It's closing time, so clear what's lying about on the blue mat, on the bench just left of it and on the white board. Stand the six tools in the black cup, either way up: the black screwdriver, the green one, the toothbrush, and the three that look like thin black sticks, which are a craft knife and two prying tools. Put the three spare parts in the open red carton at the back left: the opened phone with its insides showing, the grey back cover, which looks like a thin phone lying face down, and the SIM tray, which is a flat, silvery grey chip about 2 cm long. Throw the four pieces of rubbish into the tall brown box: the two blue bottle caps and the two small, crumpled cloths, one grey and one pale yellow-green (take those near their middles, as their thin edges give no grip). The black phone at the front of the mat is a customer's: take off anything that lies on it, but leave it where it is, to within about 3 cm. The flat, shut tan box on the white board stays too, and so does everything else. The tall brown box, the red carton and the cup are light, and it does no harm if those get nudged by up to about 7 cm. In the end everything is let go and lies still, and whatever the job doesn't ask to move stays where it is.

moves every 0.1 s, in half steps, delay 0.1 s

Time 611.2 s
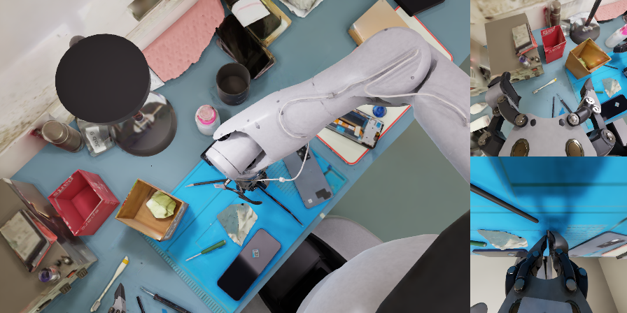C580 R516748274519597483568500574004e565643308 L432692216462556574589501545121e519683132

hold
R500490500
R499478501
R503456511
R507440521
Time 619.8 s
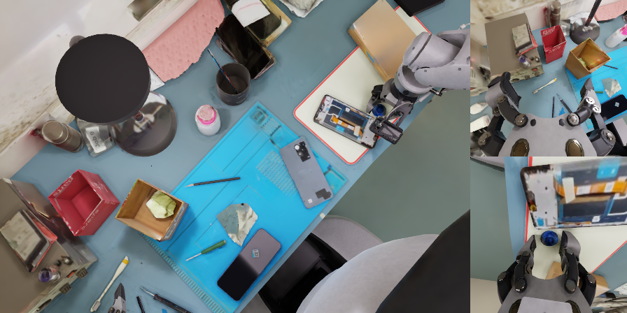C580 R596748320491598485415500553033e649630300 L432692216462556574589501545121e519683132

R497496503500500500468
R499496501500500500468
R499498501500500500468
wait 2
R499488501
R500478500
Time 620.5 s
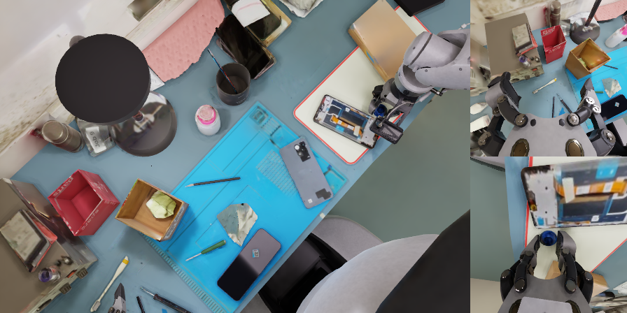C580 R596747320491598484415501553033e650629299 L432692216462556574589501545121e519683132

R489460495501508501490
R480448486500514503490
R439450463499518504490
R407460441496524504490
R386468425496518504490
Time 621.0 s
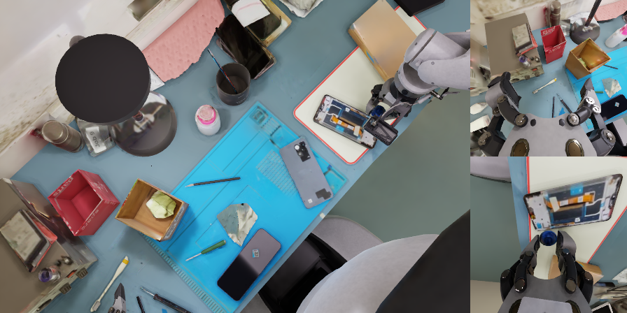C580 R585736313487598484425501566033e651629298 L432692216462556574589501545121e519683132

R384472427497512503490
R380474425496510504490
R380474428497510506490
R382474430499508504490
R382474430499506501490e407534547
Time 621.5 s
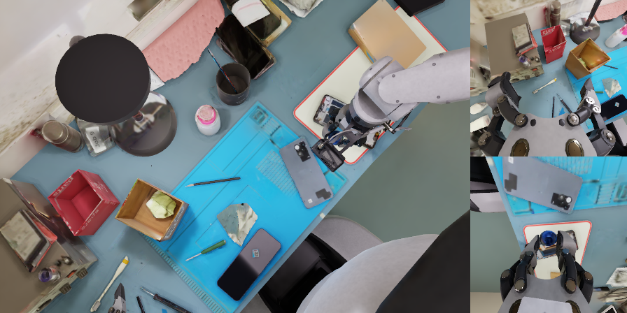C580 R555729296481597484436500576033e635631309 L432692216462556574589501545121e519683132

R379474430499506501490e397542540
R377476423494508503490
R377474431497508503490
R375470437500508503490
R375468437499508501490
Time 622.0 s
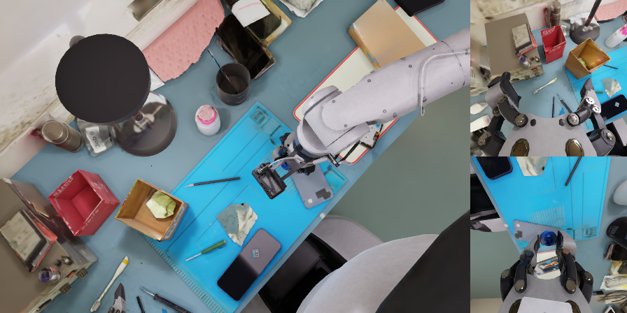C580 R522721279479597485445500584033e604639317 L432692216462556574589501545121e519683132

R373466438499508501490e370532491
R372464443501508501490e370530479
R373466438499508501490
R372464443500508500490
R371462450501510499490
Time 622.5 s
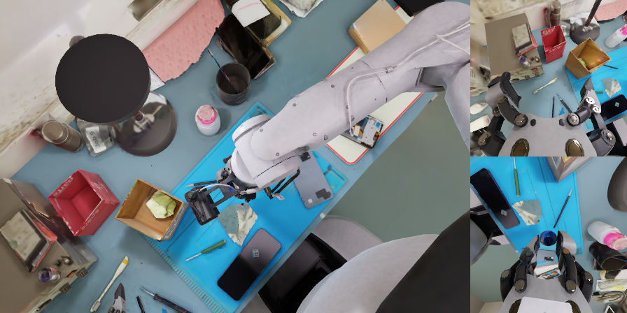C580 R490713266478597488453500589033e573642310 L432692216462556574589501545121e519683132

R368460452501510499490
R369462454501510499490
R368468458501510499490
R371474461501510496490
R401506470501508496490
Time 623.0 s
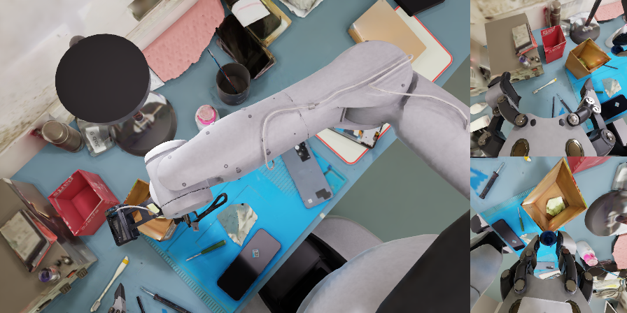C580 R458706258479597491462500593033e548640293 L432692216462556574589501545121e519683132

R428534477503506497490
R466570489e468514444
R491588492e488528463
R506586500
R506576497
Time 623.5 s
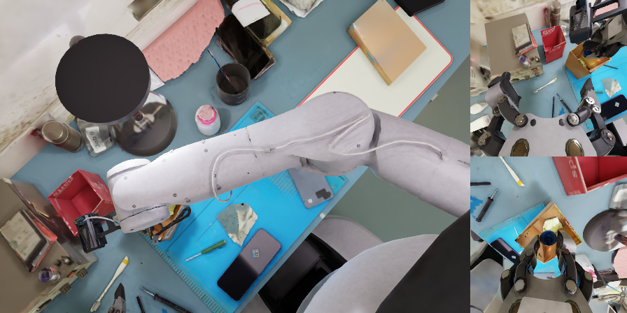C580 R451723257480598493464499593033e538642280 L432692216462556574589501545121e519683132

R503550494
R504532496
R501514499500500500514
R501506499500500500510
R500500497500500500508
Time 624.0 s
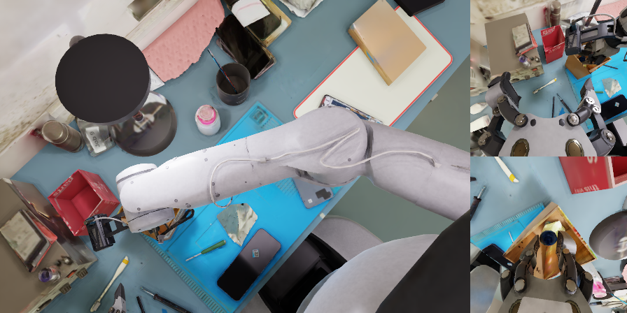C580 R452728256480598493464500593042e538646277 L432692216462556574589501545121e519683132

hold
hold
hold
hold
R501488499 L504498496494500497493
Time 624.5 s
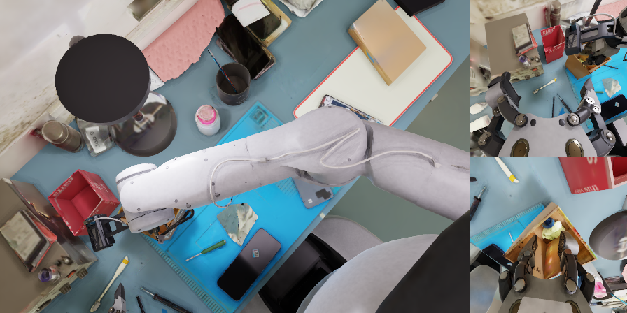C580 R452728256480598493464500593042e538645278 L432692216462556574589501545121e518682131

R500474500 L511498491489500495493
R499444504 L501498465479496490471
R499420507 L491504438469492483475
R509420525497508509500 L478530423463482481460
R522432544495516517500 L473558418462474479467e440460444
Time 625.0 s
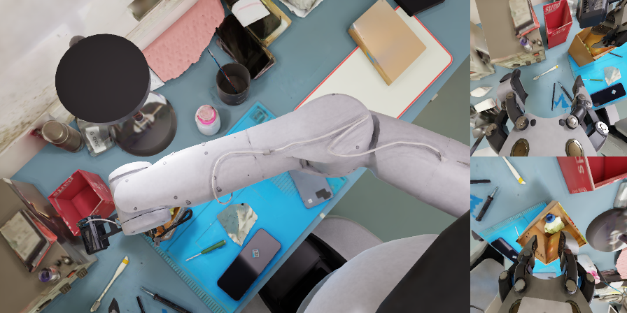C580 R453713257477597492468500595042e546642288 L430697202466578553584500555074e510680127

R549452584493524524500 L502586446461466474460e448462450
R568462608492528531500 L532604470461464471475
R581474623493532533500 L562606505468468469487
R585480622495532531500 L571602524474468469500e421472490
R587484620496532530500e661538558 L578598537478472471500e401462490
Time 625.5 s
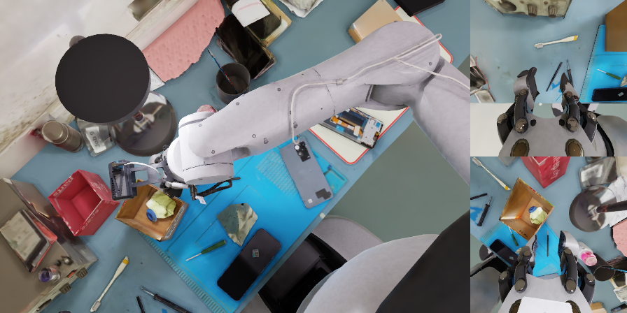C580 R469703282448586497493499600042e574643310 L441722199478596517559499580042e497676124

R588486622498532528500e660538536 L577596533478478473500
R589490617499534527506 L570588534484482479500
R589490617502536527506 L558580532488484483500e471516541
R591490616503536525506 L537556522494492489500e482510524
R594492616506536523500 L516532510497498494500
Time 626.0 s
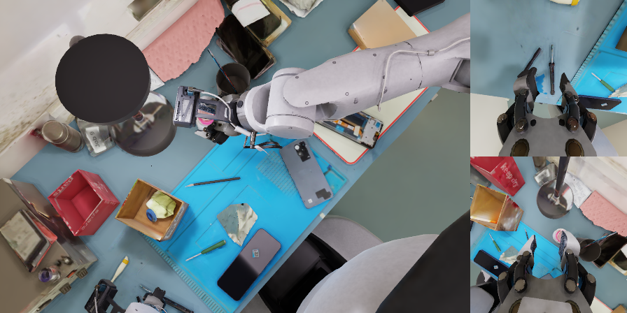C580 R487699308430571514520500598048e606647315 L455741206492600504548500588042e485674127

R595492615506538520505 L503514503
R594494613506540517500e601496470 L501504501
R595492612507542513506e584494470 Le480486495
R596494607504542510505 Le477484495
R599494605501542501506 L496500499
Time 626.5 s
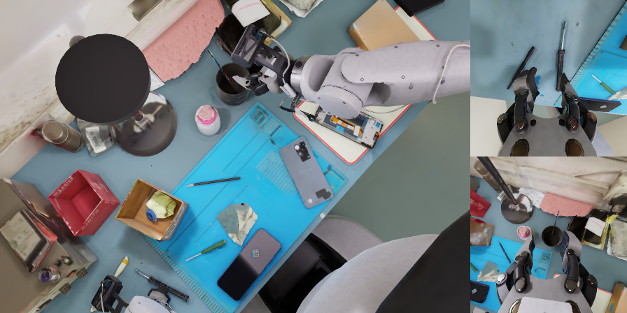C580 R512696339432558545556501583056e631644310 L455742206492600504547500588042e482673128

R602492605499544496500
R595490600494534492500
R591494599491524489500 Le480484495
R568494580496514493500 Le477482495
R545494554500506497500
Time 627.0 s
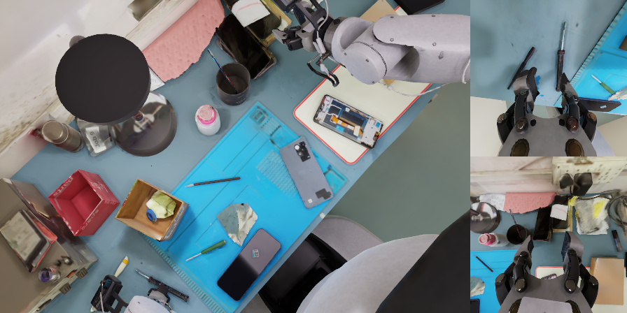C580 R531695360447564556573500569058e639639307 L455742206492600504547500588042e480672128

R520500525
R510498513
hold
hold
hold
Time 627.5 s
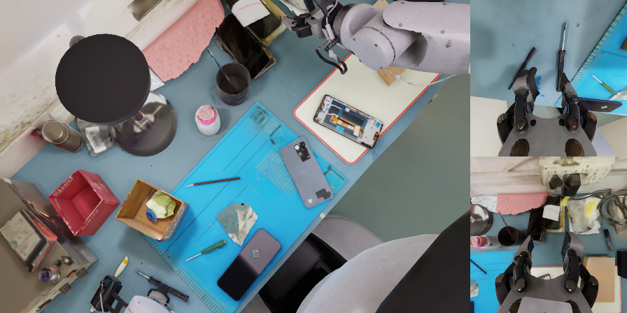C580 R533695362448564556573500568058e640637306 L455742206492600504547500588042e479671128

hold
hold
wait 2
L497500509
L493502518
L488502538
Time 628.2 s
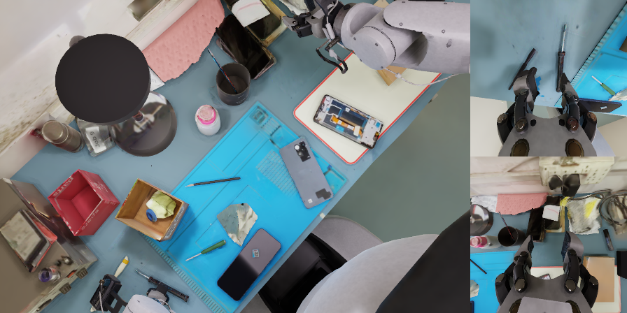C580 R533695363448564556573500568058e641637306 L454743209492600504547500588042e478672130

L485504553
L487502545
L492500531e476498524
L496500516e482492510
L496500504
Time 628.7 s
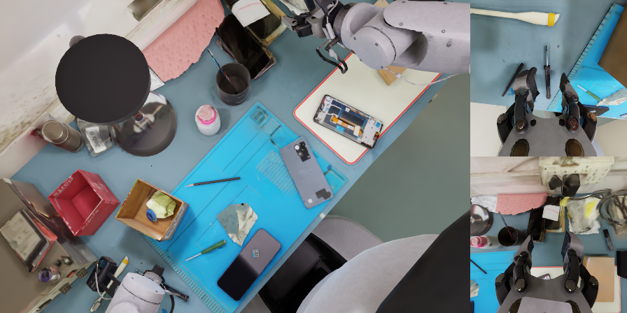C580 R533695363448564556573500568058e641637306 L452743216492600504547500588042e474674137

hold
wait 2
L500504500
L500508500
L503512500
L504514499
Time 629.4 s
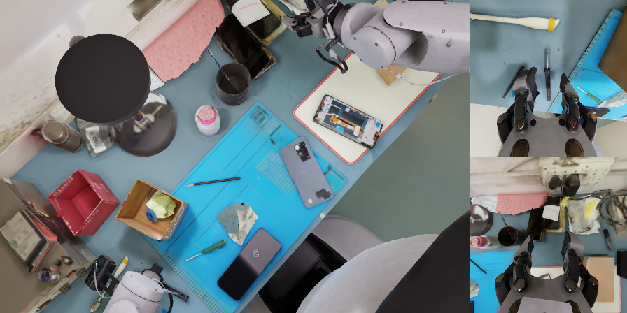C580 R533695363448564556573500568058e641637306 L451744216492600504547500589042e474673137

L504516499
L504514499e496496499
L504514499e494494497
L497510497
L499508499
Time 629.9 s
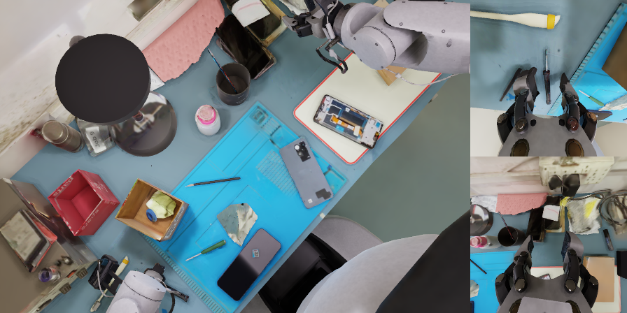C580 R533695363448564556573500568058e641637306 L451747216492600504547500589042e474674137

L500506500
L501508501
L504508501
L504508501
L503510500
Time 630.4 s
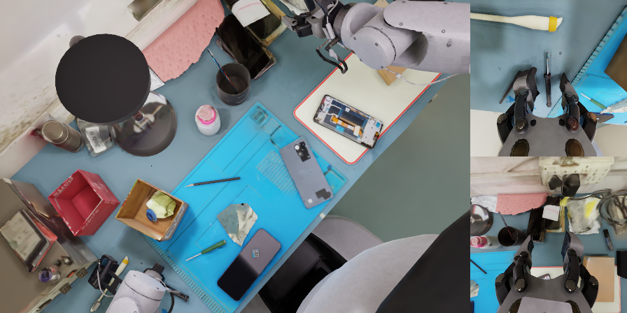C580 R533695363448564556573500568058e641637306 L451749216492600504547500589042e474674138

L500500500
hold
hold
hold
L500500500500500500460
L500498500500500500460
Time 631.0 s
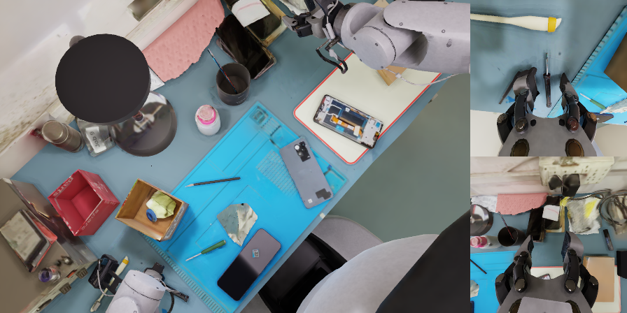C580 R533695363448564556573500568058e641637306 L451749216492600504547500588021e474674138

L501500501500500500472
L500500500500500500488
L500500500500500500488
L500500500500500500488
L500488500
L500478500
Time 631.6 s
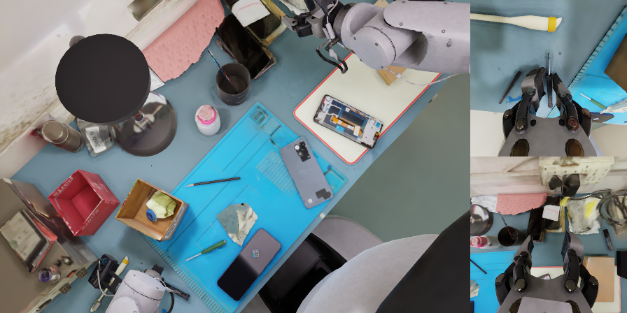C580 R533695363448564556573500568058e641637306 L451748216493600504547500589013e474673136

L497440506509510514490
L496410510515518525490
L506390531523530534490
L512382551529538539490
L527390576530538535490
